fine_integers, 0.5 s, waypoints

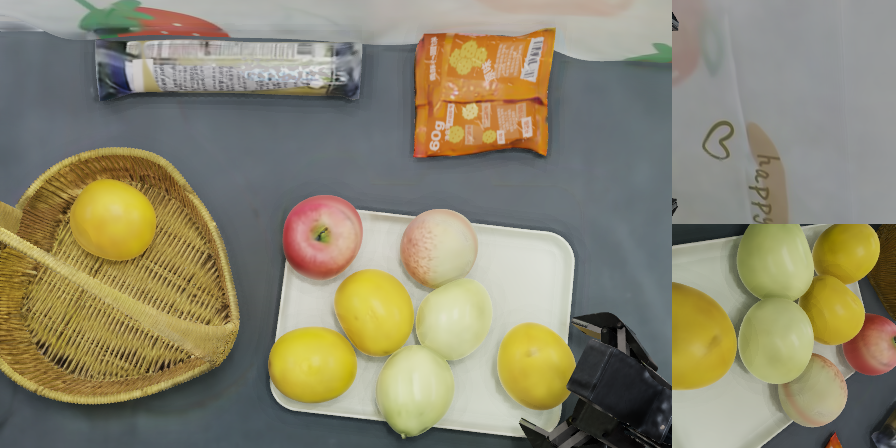R 159 -209 48, 30 53 -79, 87 -50 0, 107. L 455 330 275, 92 -27 -30, -29 -96 -2, 107. Camera 176 2 912, 16 0 -99, -1 -100 0
15902,-20888,4848,-23374,-13502,-7979,10660,45512,32993,27476,23851,-3660,17558,10660

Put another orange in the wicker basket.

16605,-19871,3499,-23507,-13336,-8099,10642,45512,32993,27476,23851,-3660,17558,10660
